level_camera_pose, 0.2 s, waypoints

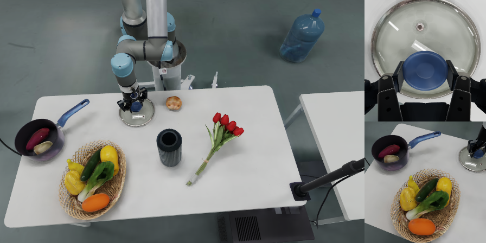R -208 920 571, 0 100 1, -81 1 -59, 59. Camera 960, 1 88 48, 100 -1 0
R448730393500600501419501441059

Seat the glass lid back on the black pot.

R448725392500600501419501441019
